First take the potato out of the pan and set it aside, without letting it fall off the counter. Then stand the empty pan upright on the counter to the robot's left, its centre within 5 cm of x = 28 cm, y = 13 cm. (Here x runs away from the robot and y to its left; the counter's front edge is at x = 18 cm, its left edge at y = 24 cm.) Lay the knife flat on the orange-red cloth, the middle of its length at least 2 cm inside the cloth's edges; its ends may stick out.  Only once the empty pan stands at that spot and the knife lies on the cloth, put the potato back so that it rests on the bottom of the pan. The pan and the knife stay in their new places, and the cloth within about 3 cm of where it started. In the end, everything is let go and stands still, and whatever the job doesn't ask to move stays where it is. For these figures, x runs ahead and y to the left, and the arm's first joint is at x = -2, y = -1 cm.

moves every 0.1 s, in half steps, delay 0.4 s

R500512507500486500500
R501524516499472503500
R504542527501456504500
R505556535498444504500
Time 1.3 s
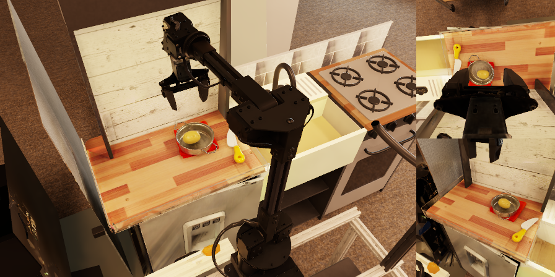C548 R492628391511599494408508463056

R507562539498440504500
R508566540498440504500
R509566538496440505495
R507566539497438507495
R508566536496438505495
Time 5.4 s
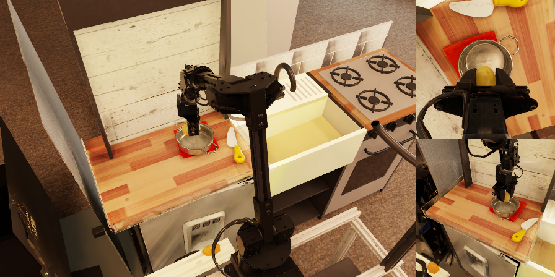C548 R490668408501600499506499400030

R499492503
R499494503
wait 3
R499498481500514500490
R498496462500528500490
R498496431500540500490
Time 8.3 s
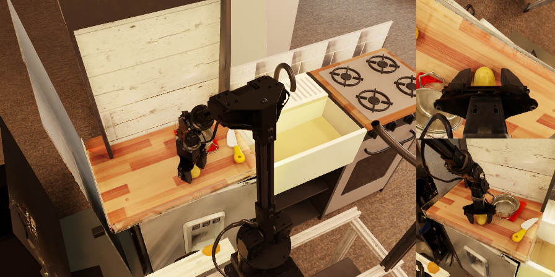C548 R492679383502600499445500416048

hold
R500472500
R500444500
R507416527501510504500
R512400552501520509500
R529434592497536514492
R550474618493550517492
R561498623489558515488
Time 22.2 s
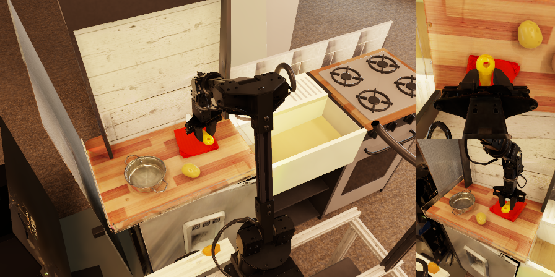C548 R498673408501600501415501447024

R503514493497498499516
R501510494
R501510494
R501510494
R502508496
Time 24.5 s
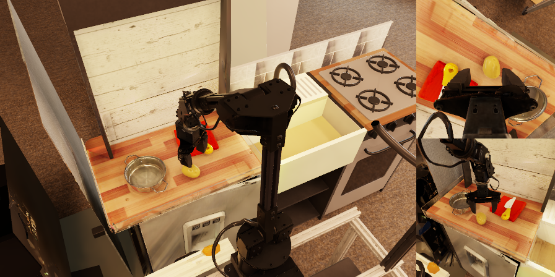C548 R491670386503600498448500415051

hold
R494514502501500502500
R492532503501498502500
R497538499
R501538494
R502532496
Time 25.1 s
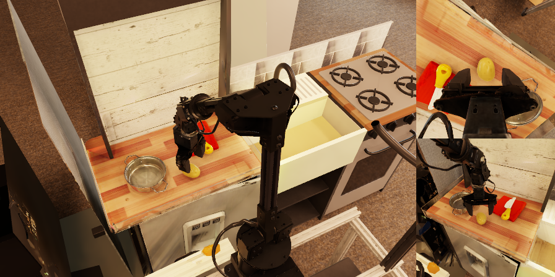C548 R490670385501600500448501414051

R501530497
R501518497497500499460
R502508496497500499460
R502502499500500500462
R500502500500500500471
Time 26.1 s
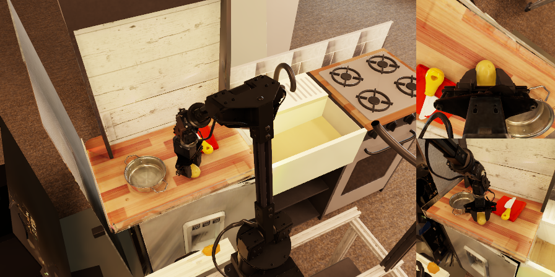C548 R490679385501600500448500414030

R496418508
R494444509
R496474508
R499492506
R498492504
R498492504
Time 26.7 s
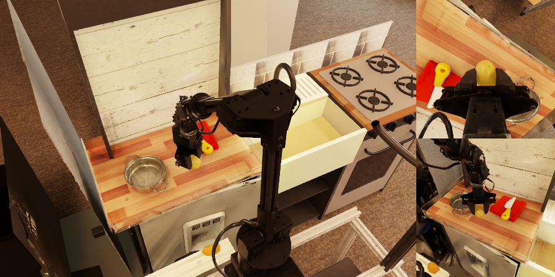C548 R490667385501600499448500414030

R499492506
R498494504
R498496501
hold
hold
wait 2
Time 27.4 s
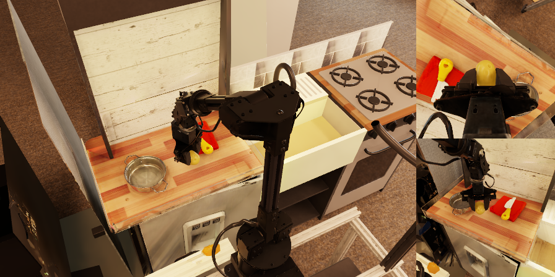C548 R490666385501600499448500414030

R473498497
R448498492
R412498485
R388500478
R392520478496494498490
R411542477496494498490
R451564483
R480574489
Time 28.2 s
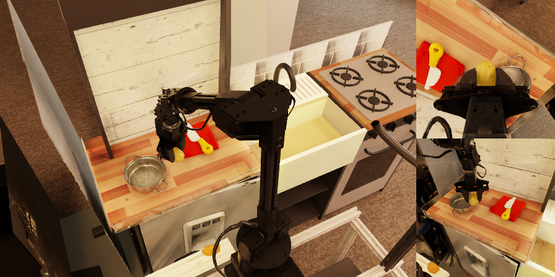C548 R475663385499600501447501415030

R497562495
R504552495
R505536494498502497517
R505522494498502497517
R504514495499502498514
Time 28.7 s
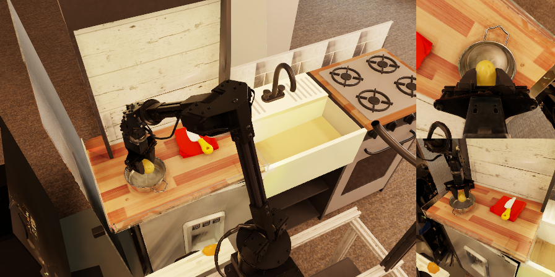C548 R463674382500600500450501414030

R504512495
R505510497
R505510497
R505510494
R505508497
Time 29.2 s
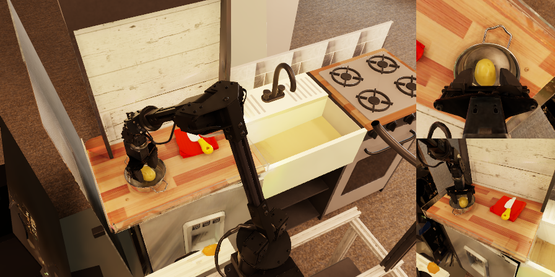C548 R463677382501600500449501414045

R502504499
hold
hold
hold
R500478500
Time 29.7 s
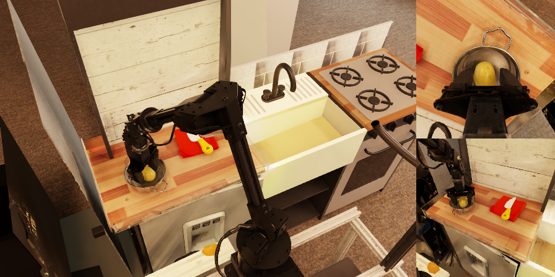C548 R463678381501600500449500414045

R500454500
R502422503
R503394505
R520390511505500507507
R540396511505500507507
R547420511503500505509
R546442514503502505506
R528468509
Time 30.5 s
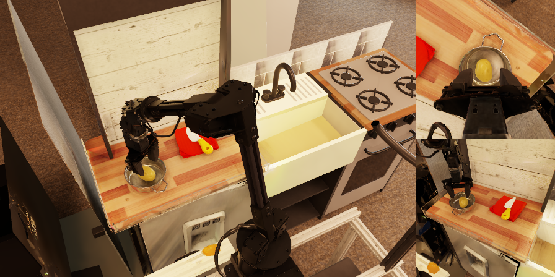C548 R466661380503600498449499414049

R513486505
R506494501
R506496501
R506496501
R503494501
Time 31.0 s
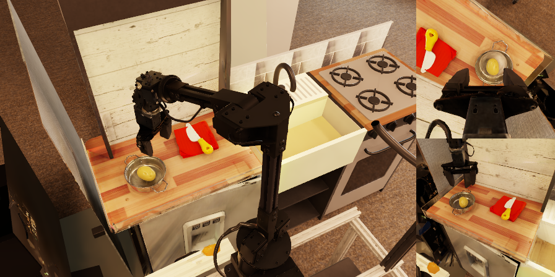C548 R472652382500600500448500414055

R503496501
hold
hold
hold
hold
hold
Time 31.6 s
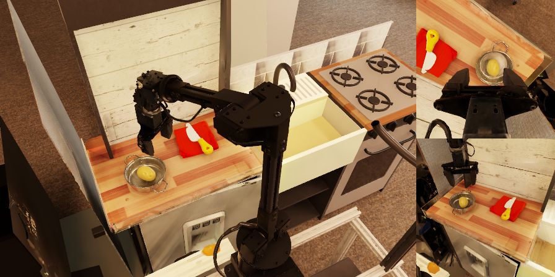C548 R473651382500600500449500414055

hold
hold
hold
hold
hold
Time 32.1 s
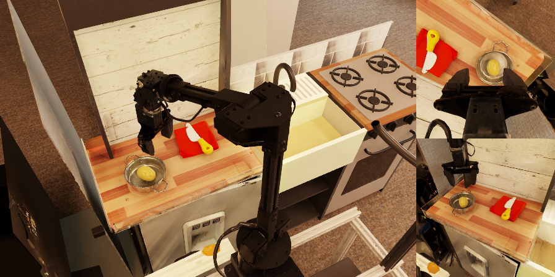C548 R473651382500600500449500414055

hold
hold
hold
hold
hold
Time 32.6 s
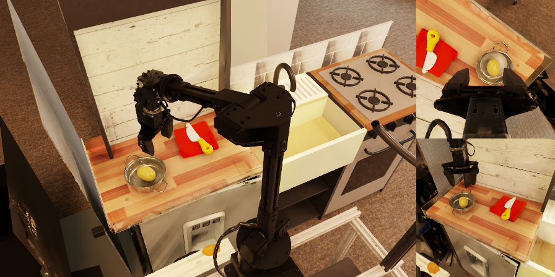C548 R473651382500600500449500414055

done
